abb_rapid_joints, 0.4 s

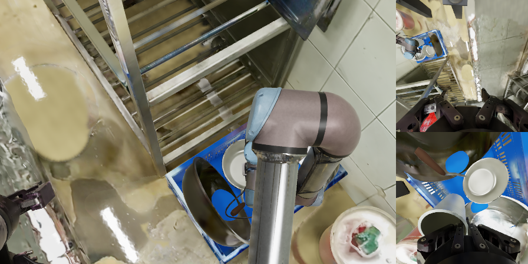R joints 67 -23 122 -191 -112 -278, 413 -361 265, -12 -37 -92, 97 -26 -2, 8. L joints 72 -126 111 -103 -80 -16, 381 284 984, 49 2 -87, -3 100 0, 87. Camera 142 26 1682, 34 -11 -93, -30 -95 0
T_ROB_R: MoveAbsJ [67.0,-23.0,122.5,-191.5,-112.1,-278.0], vmax, fine, tool0;
T_ROB_R: g_MoveTo 7.7;
T_ROB_L: MoveAbsJ [72.3,-125.8,111.2,-103.2,-80.5,-16.4], vmax, fine, tool0;
T_ROB_L: g_MoveTo 87.3;

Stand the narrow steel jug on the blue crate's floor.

T_ROB_R: MoveAbsJ [64.1,-9.4,112.6,-195.3,-111.5,-278.8], vmax, fine, tool0;
T_ROB_R: g_MoveTo 0.1;
